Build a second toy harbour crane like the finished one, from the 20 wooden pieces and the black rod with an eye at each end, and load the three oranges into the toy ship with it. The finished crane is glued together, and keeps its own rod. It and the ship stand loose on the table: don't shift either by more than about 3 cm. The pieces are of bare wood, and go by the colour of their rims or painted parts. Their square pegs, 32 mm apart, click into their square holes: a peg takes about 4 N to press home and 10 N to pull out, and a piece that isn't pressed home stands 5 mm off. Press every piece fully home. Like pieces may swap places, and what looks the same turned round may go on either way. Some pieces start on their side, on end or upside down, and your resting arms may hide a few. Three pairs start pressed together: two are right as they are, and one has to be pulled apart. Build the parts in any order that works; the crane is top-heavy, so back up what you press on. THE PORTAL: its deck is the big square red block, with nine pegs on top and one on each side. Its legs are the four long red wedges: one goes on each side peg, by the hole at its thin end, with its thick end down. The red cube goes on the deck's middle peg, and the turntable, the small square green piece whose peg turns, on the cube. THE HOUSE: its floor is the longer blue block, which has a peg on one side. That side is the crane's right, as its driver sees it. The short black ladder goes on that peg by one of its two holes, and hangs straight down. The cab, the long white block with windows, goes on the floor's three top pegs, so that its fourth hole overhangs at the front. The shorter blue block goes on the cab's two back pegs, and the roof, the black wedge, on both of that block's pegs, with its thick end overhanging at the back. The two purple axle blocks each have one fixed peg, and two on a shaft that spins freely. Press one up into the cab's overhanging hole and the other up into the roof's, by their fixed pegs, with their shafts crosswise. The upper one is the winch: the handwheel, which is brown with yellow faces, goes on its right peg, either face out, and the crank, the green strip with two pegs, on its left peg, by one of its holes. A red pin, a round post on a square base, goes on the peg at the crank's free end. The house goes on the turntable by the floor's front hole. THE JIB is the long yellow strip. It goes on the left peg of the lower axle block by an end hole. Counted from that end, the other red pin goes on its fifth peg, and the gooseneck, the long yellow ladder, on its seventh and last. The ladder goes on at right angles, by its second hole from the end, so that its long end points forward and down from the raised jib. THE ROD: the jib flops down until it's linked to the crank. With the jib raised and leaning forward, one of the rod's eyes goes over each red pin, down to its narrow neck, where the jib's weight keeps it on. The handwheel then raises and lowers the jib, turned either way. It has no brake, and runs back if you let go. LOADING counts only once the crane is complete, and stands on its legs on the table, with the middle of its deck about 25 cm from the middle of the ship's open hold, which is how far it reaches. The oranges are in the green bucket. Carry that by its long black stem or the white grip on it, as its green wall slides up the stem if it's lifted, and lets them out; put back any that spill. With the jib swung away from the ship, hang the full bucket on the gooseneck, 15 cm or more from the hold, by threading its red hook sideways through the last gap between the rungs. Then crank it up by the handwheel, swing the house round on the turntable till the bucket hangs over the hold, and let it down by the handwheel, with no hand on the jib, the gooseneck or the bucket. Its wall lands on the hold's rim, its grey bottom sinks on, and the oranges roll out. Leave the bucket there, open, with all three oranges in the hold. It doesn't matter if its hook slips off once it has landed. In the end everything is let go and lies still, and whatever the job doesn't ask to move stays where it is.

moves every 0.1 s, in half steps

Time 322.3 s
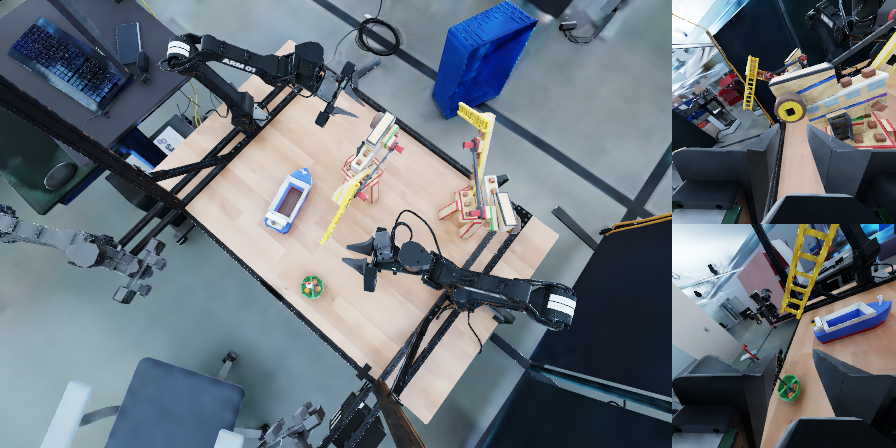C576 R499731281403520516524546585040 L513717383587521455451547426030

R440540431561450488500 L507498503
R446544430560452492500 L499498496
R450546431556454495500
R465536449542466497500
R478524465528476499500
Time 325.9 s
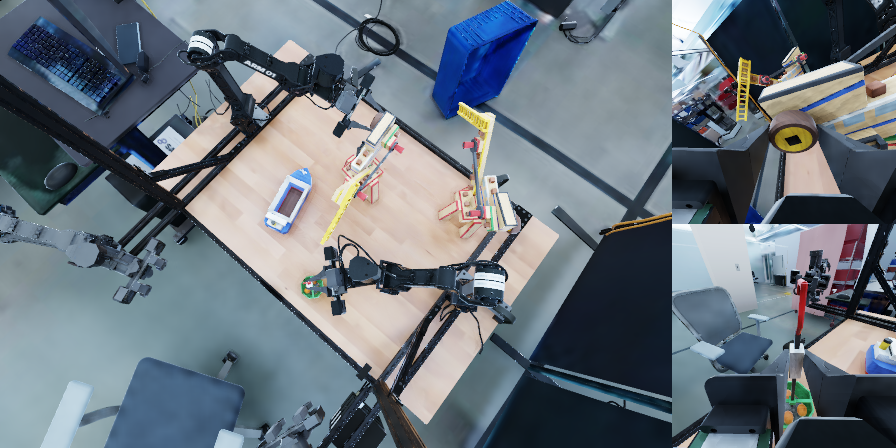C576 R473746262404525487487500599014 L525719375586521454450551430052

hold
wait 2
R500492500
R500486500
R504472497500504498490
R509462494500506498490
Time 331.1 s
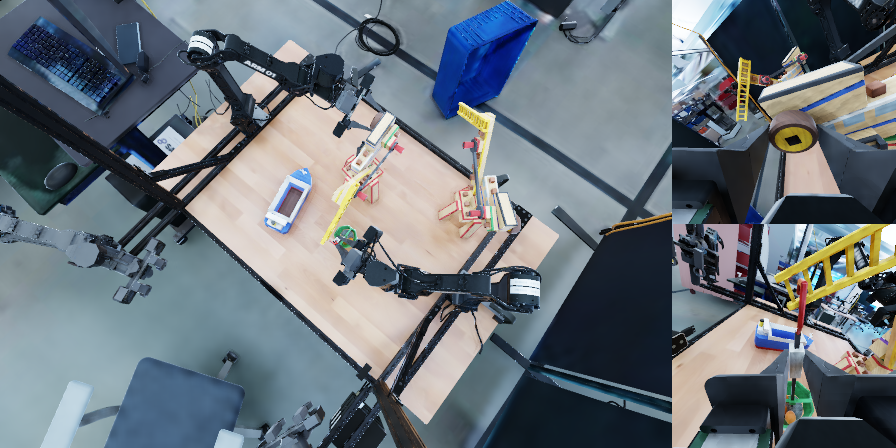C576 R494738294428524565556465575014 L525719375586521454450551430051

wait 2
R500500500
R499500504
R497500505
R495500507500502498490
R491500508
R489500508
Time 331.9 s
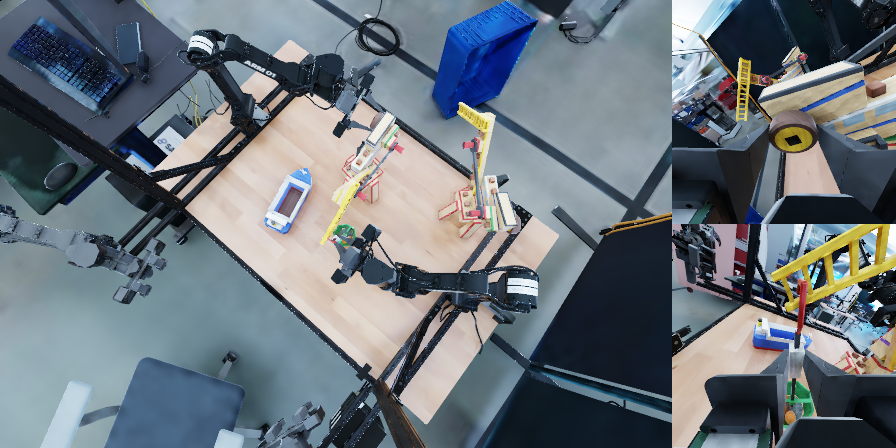C576 R493738296429525566556464574014 L525719375586521454450551430051

R489500506
R489500508
R489498508
R491498506
R492498503
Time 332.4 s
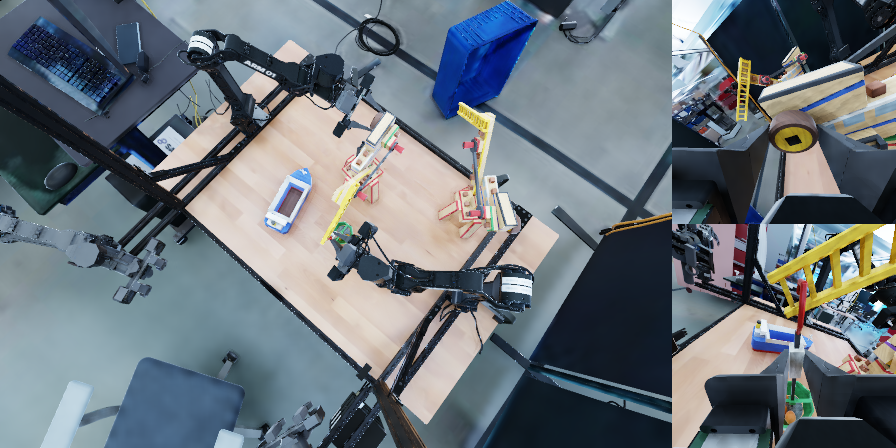C576 R491738298429525566556465574014 L525719375586521454450551430051

R494500503
hold
hold
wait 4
R498500498497500505490
R497504496493500505490
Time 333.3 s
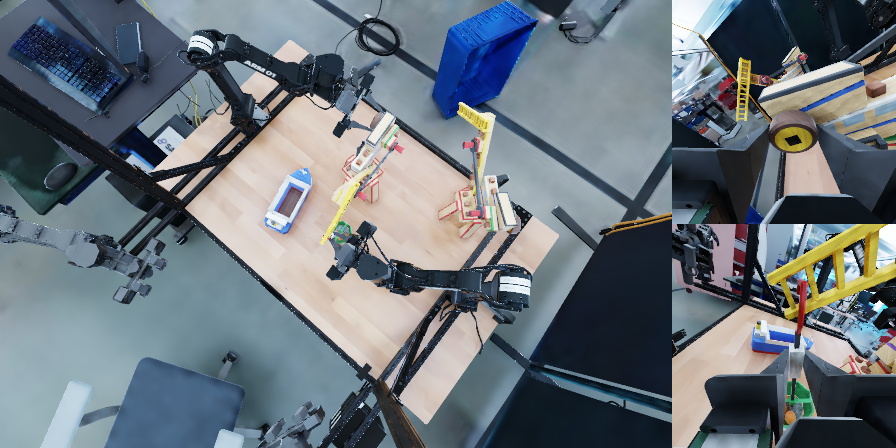C576 R490738298429525566557466575014 L525719375586521454450551430051

R495508493487500510490
R494512489482500513490
R492512487478500516490
R492514487476498516490
R492514487477498518490
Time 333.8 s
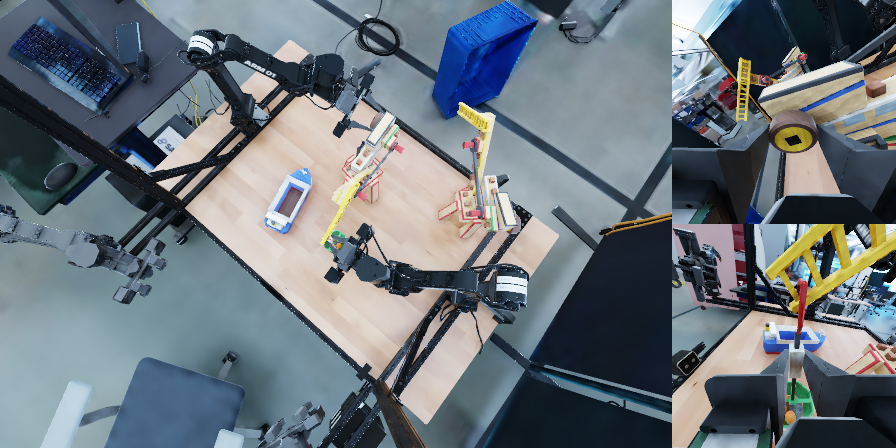C576 R488741295425526561559485579014 L525719375586521454450551430051

R492514487478500516490
R494508491484500511490
R497504492489500508490
R497502496495500505490
hold
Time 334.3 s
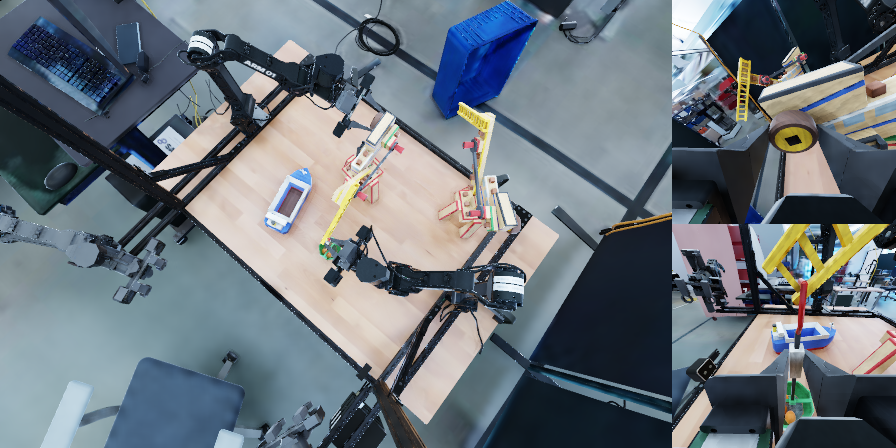C576 R487743294423527558560498580014 L525719375586521454450551430051

hold
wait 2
R500502498500500500519
R500502500500500500519
R500500500500500500516
hold
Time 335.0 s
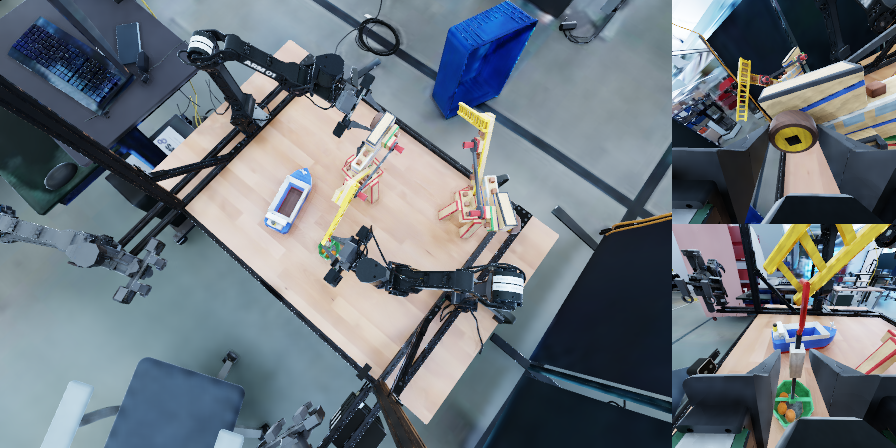C576 R487743293423527558560498580031 L525719375586521454450551430051

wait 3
R502500498
R504500497
R511496492
R516494487
R521486482499502504500
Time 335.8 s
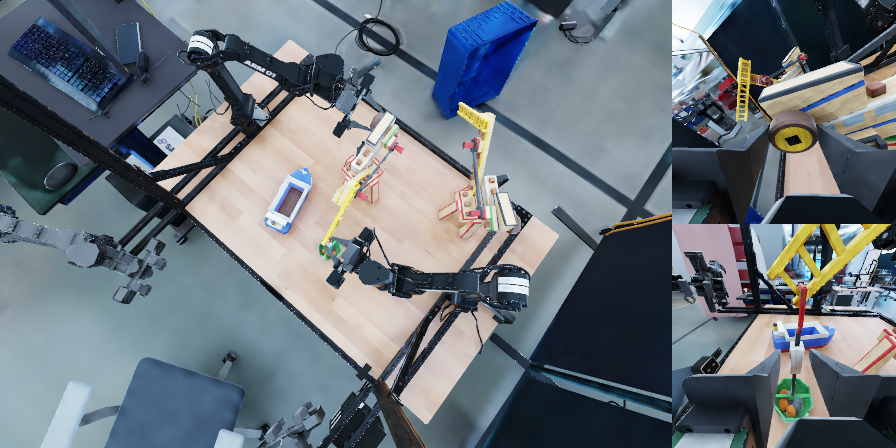C576 R490742292423526558560499580032 L525719375586521454450551430051

R525478480498504511500
R529474477494506515500 L500500500504500497490
R531468477495508517500 L500500500507500495490
R533470478493508519500 L500502500513500492490
R534472482493508519500 L500500500516500487490
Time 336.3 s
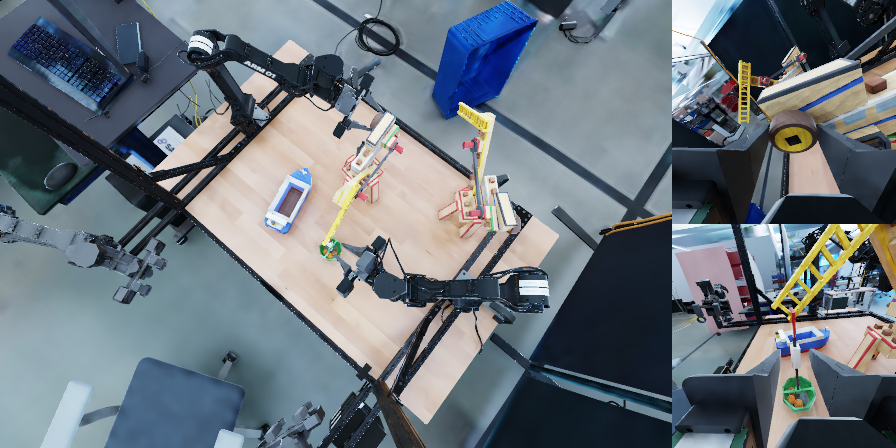C576 R497735286423518562564511576032 L525719375587520455452557433051

R528474485493506519500 L500500500521500482490
R522474488493506519500 L500502502527498479490
R517482491495506517500 L500500500533498476490
R511484494494506515500 L502500500536498474490
R506492499497502507500 L502500502542498469490
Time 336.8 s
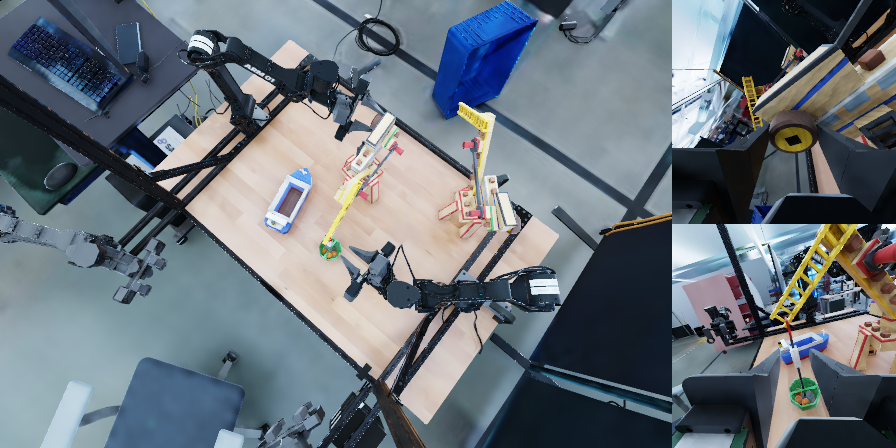C576 R501729284424510565565524572032 L526718374590513459466581452051

L502500502545498466490
L500500500545498466490
L500500502547498466490
L501500504547498466490
L500500502547498466490
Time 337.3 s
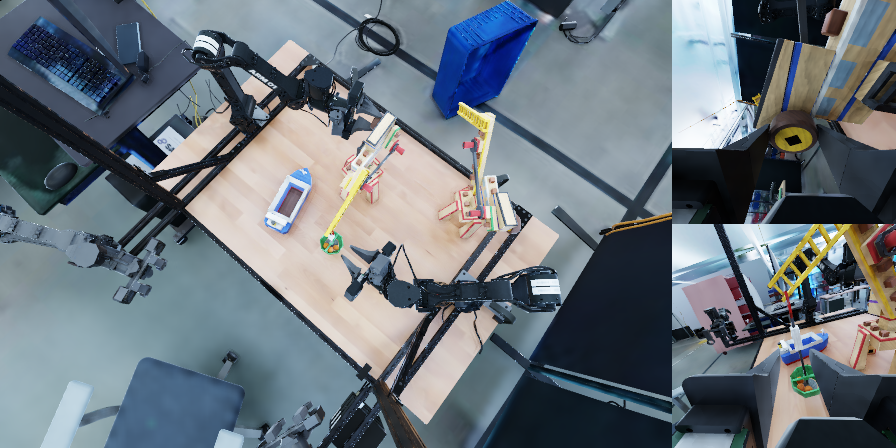C576 R501729284425510565565524572032 L526718374592502462494599489051

L500500500545496466490
L502498500545496466490
L504496499543500467490
L504494499540502469490
L506496499532506473490
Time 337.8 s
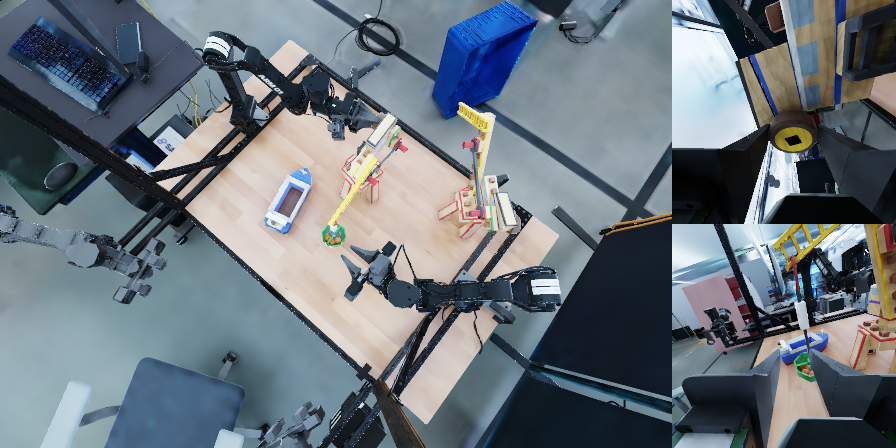C576 R501729284425510565565524572032 L526718374591490459521595524051

L509496494528510475490
L513496492523514478490
L516494489519516481490
L518494487514522486490
L520492485510526488490
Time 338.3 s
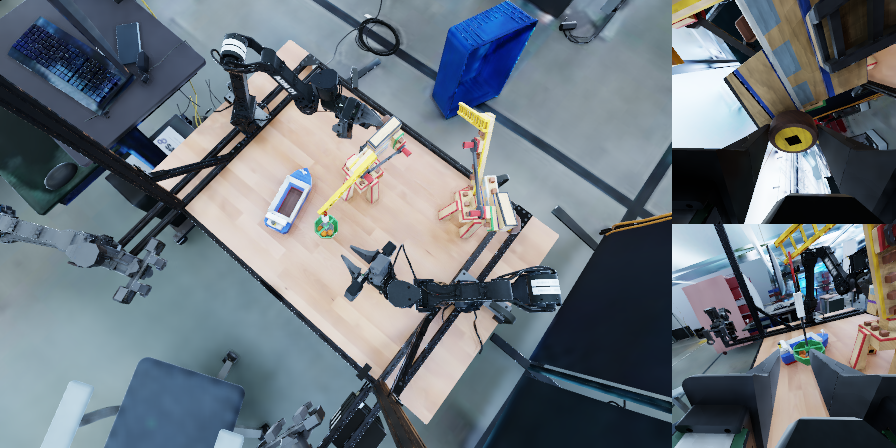C576 R501729284425510565565524572032 L530717371581484443540585534051

L521494482505530493490
L521494482503532495490
L519494481502534498490
L519494479502536498490
L519494479500534498490
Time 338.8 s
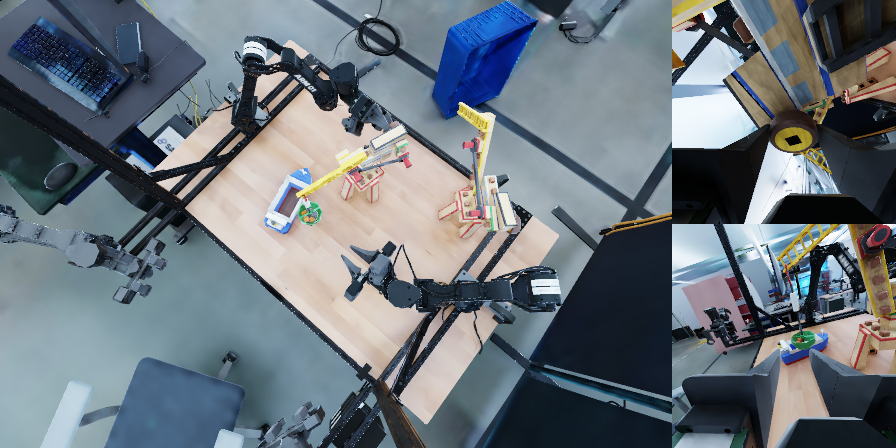C576 R501729284425510565565524572032 L535717366561484422550584521051

L517494477500534498490
L513494480502530498490
L511496482502528498490
L510498484502524498490
L506498485502522500490
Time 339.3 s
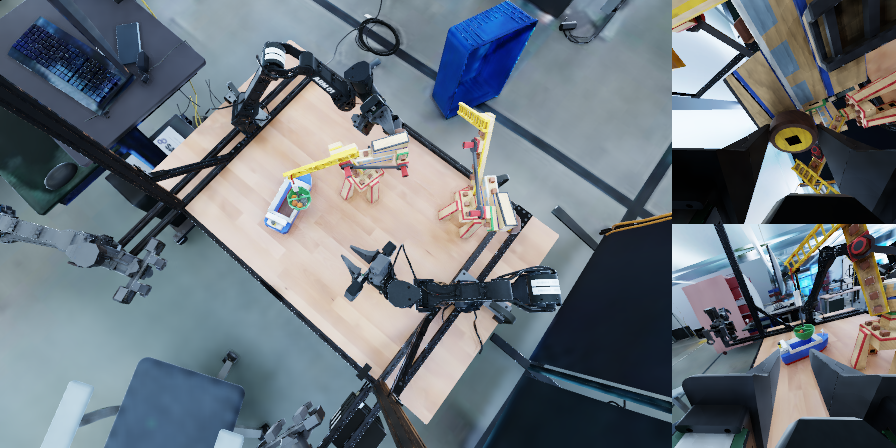C576 R501729284425510565565524572032 L538717362539484410554584508051

L504500489502516500490
L505500491502512500490
L503500493502510498490
L501498494500508498490
hold
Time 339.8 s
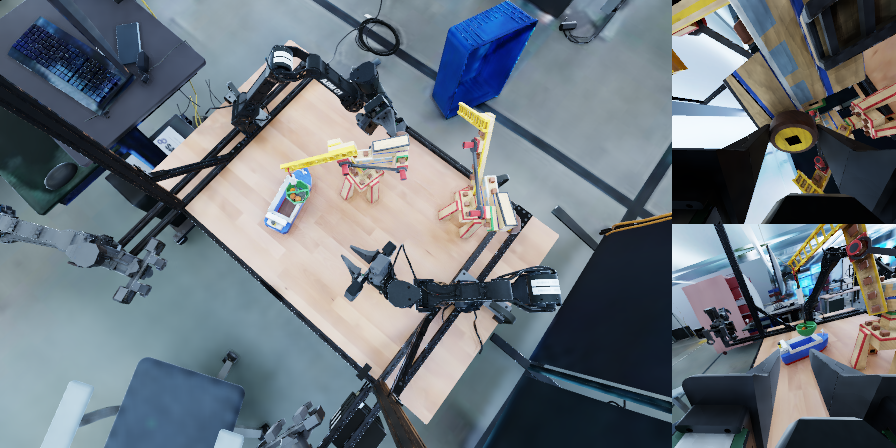C576 R501729284425510565565524572032 L539717360531484406555584504051

hold
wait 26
L500502502
L500502500500500502490
L500504500501500506490
L500504500500500510490
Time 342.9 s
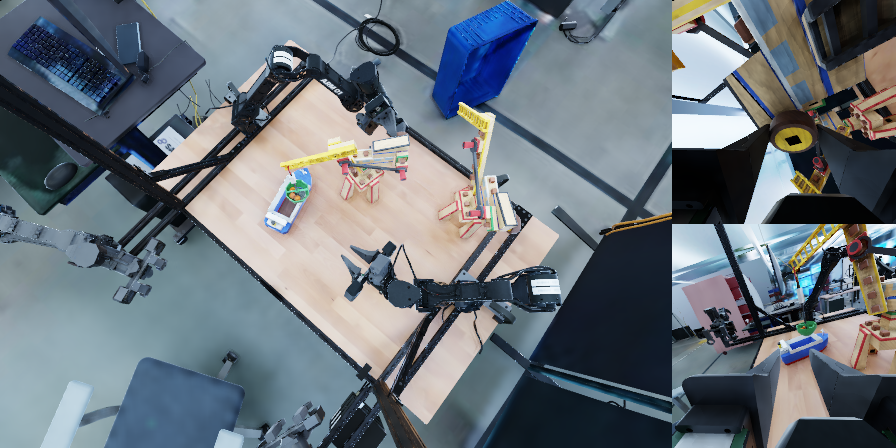C576 R501729284425510565565524572032 L539717360531485406553585504051

L500504500498500514490
L500504498497500521490
L500504498498500525490
L502506500497502531490
L502504500498502535490
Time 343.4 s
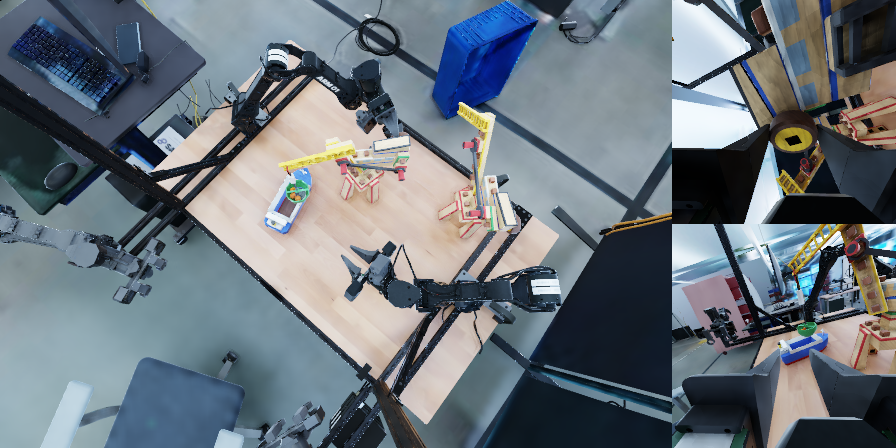C576 R501729284425510565565524572032 L539718360534489407535594502051

L500504498496502539490
L500504500497502543490
L500504500495502545490
L500504500495500545490
L498502498497500541490
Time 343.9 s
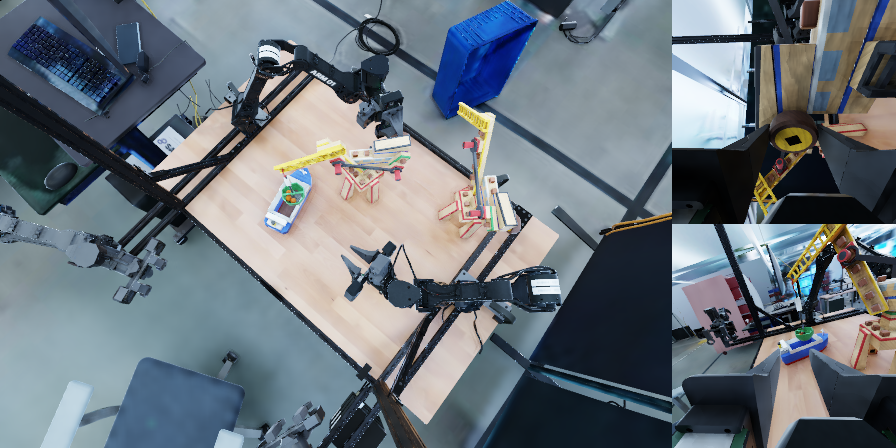C576 R501729284425510565565524572032 L540718360536498407499600498051

L498504498496500539490
L498504500496502539490
L498504500496502537490
L498504498496502535490
L498504498497500533490
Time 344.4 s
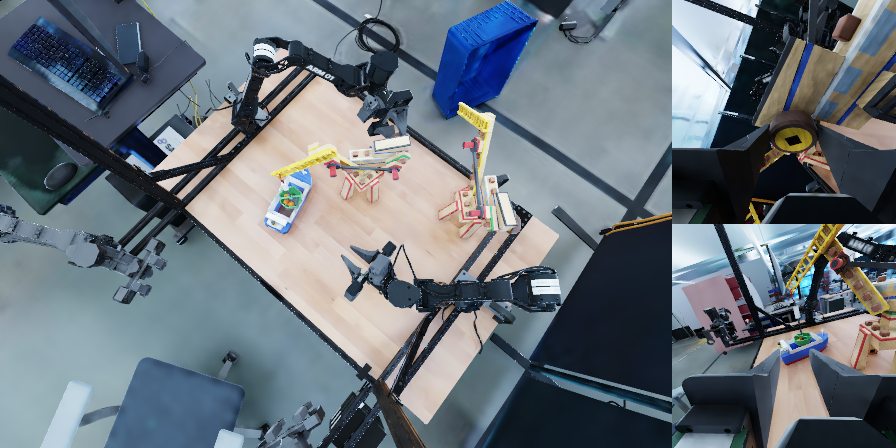C576 R501729284425510565565524572032 L540719360535506407469595495051

L498504498497500531490
L498504498497502529490
L498506498497502529490
L498504500497502529490
L498506498497502529490
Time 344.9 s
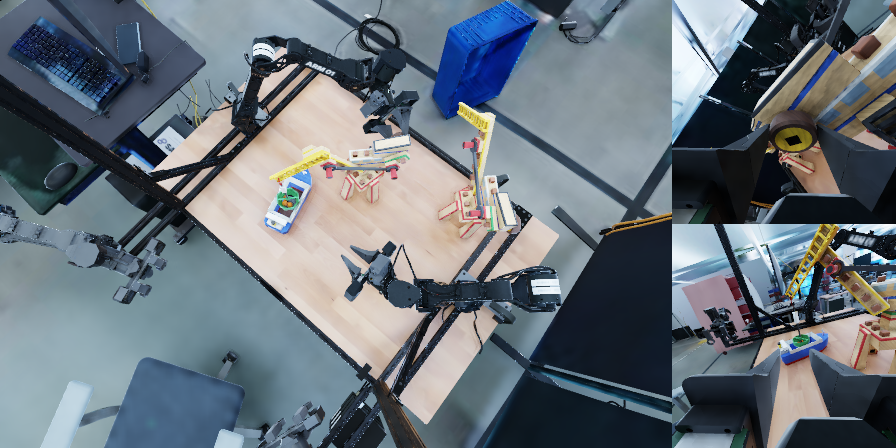C576 R501729284425510565565524572032 L539719360533512406447585492051

L498504498497502529490
L500506498497500529490
L500506498497500529490
L498506498497502531490
L498506498499502531490
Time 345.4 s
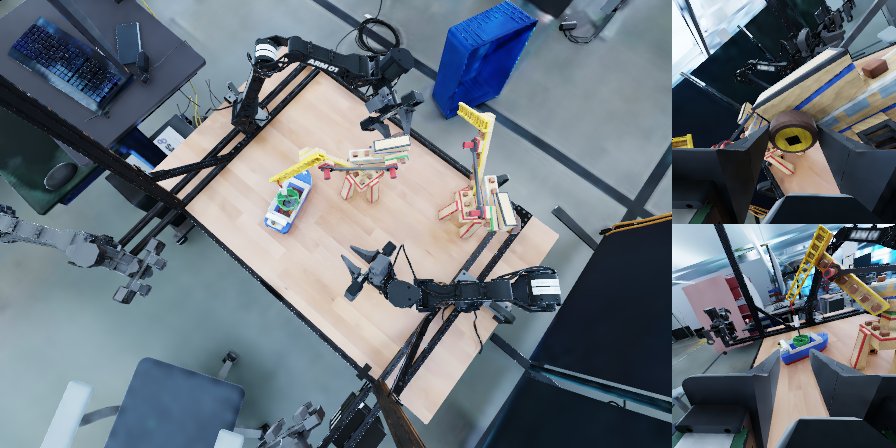C576 R501729284425510565565524572032 L539719360529517406429569490051

L498506498497502529490
L498506498497502529490
L498506498497500529490
L498504498497500529490
L498506498498502525490
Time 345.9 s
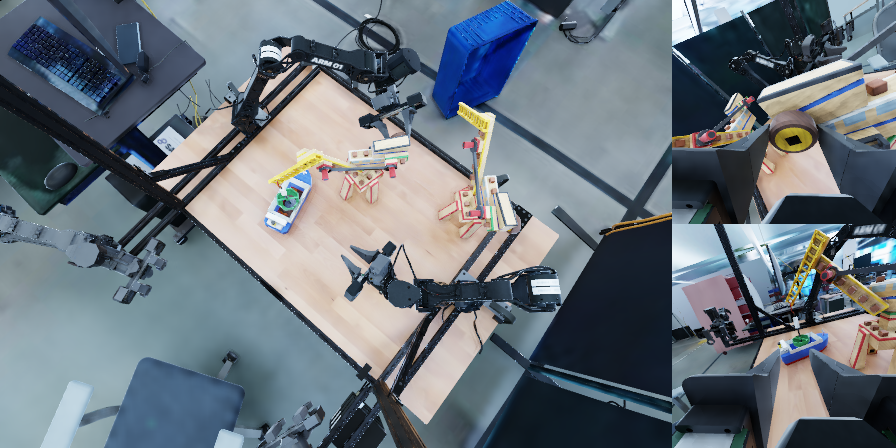C576 R501729284425510565565524572032 L539719360524520405415551489051

L498504498498502525490
L498504500497500521490
L498506498497500519490
L498506498499500516490
L498506500500500514490
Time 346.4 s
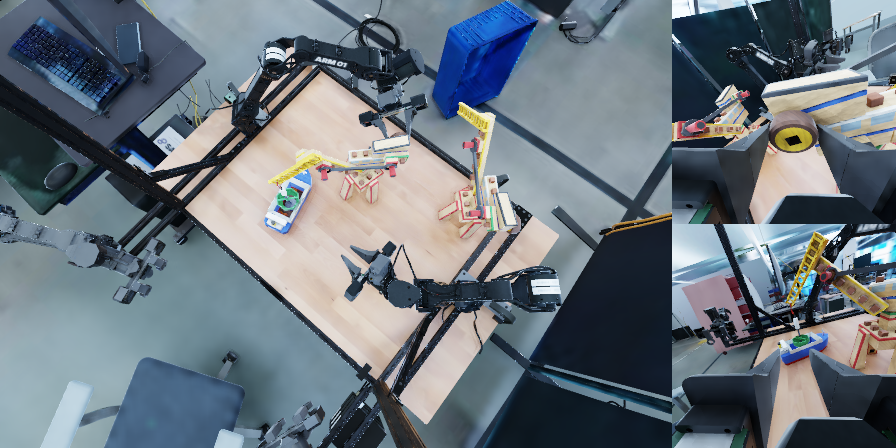C576 R501729284425510565565524572032 L539719360521523405408538488051

L498504500500500510490
L498506498499502508490
L500506498
L500504498
L500508498
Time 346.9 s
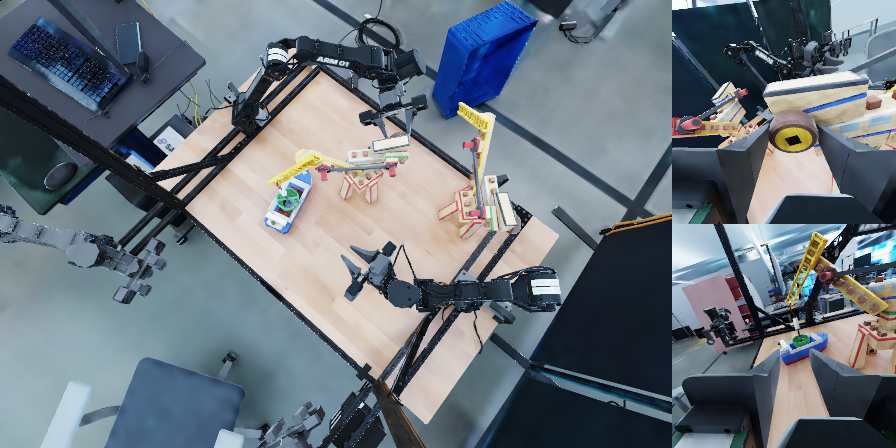C576 R501729284425510565565524572032 L539719360520523405407535489051

L500506498
L498504500
L498504500
L498504498
L498504498
L500506498
L500506498
L498504498
L498504500
L500506500
L500504498
L500504498
L500500500
L500500502
L500500500
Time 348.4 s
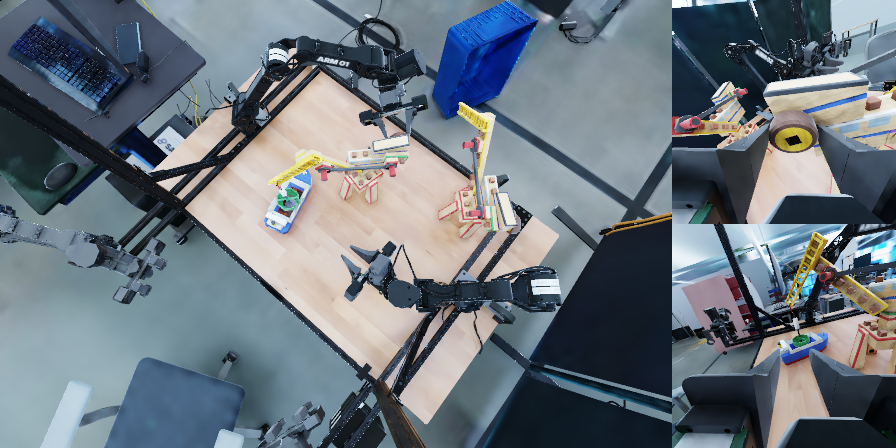C576 R501729284425510565565524572032 L538719360520523405406534489051

hold
hold
hold
hold
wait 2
L500500500500500500519
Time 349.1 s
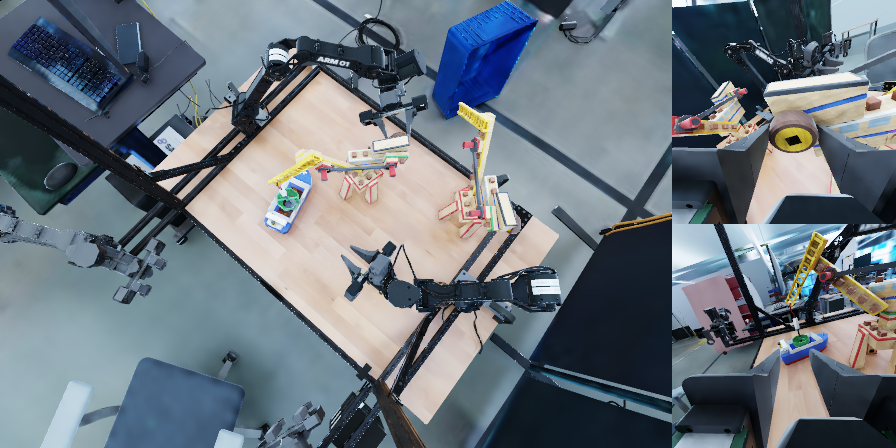C576 R501729284425510565565524572032 L538719360519523405406533489052

L500500500500500500519
L500500500500500500517
hold
hold
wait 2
L499498506
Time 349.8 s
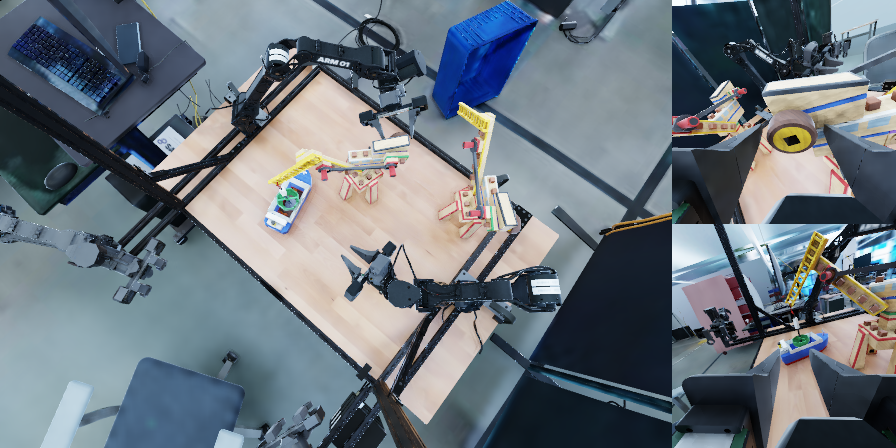C576 R501729284425510565565524572032 L538719360519523405406533489069

L498498511
L495492533
L492490548
L488486561
L487486559
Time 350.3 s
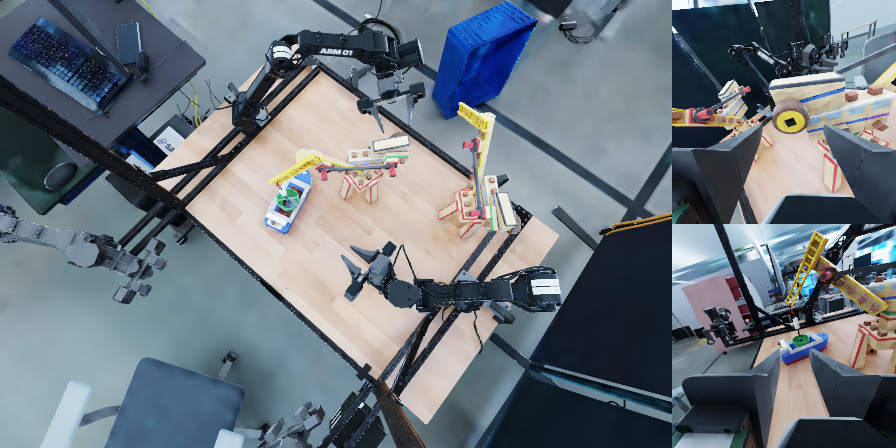C576 R501729284425510565565524572032 L537717370519523405406533489069

L489486546
L493490532
L498496514
L499498504
hold
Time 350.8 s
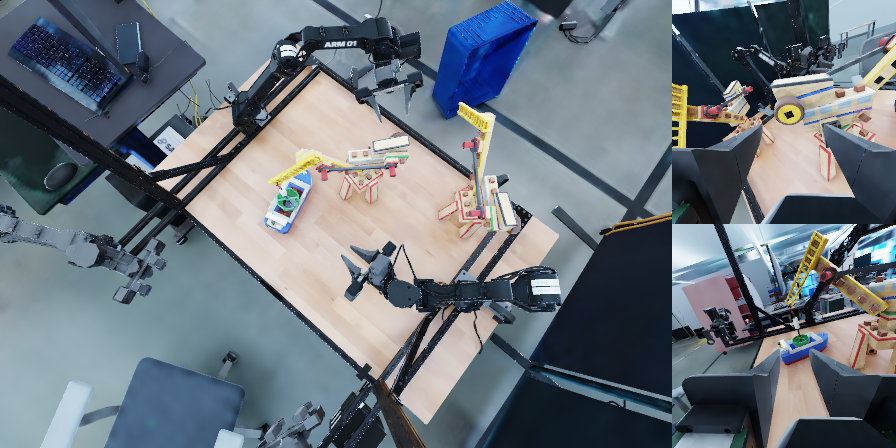C576 R501729284425510565565524572032 L535715375519523405406533489069

hold
hold
hold
hold
hold
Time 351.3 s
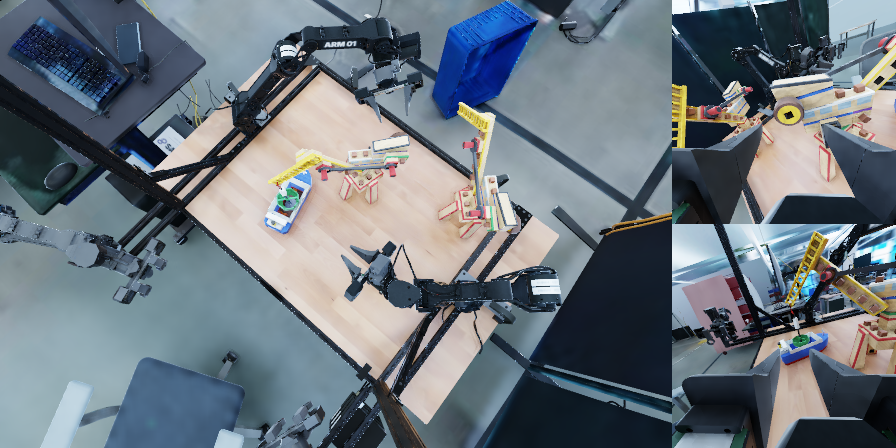C576 R501729284425510565565524572032 L535715375519523405406533489069

hold
hold
hold
hold
hold
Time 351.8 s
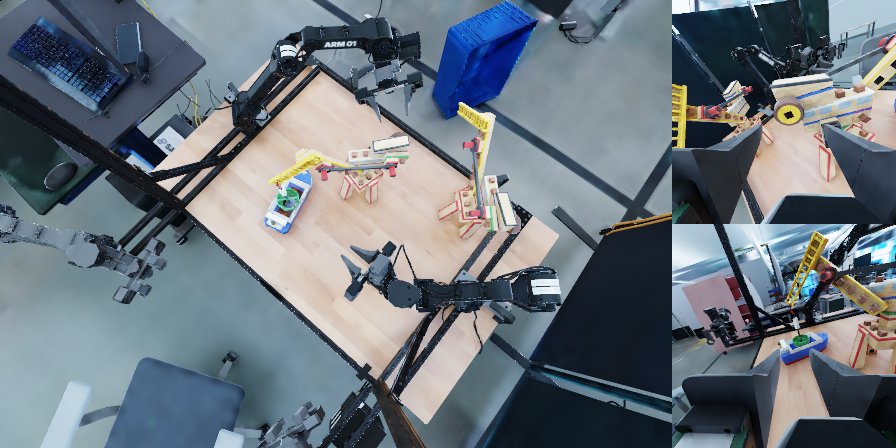C576 R501729284425510565565524572032 L535715375519523405406533489069

hold
hold
hold
hold
hold
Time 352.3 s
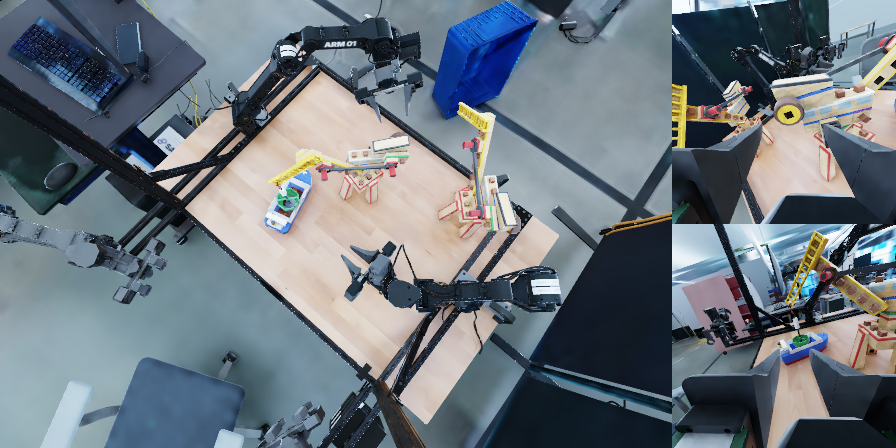C576 R501729284425510565565524572032 L535715375519523405406533489069

done
